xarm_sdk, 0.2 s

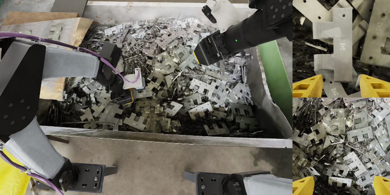R 355 -151 306, 40 28 -87, 57 -82 0, 65. L 311 94 71, 4 -42 -90, -98 -18 4, 40. Camera 53 -3 661, 38 5 -92, 7 -100 -3
right.set_servo_cartesian([355.2, -151.0, 305.9, -179.8, -29.2, 34.6])
right.set_gripper_position(593)
left.set_servo_cartesian([311.2, 94.3, 71.2, 177.2, -25.1, -78.5])
left.set_gripper_position(362)

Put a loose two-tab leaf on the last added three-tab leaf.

right.set_servo_cartesian([355.3, -151.0, 306.2, -179.8, -29.3, 34.6])
right.set_gripper_position(602)
left.set_servo_cartesian([308.3, 95.6, 61.9, 175.9, -23.9, -78.0])
left.set_gripper_position(358)
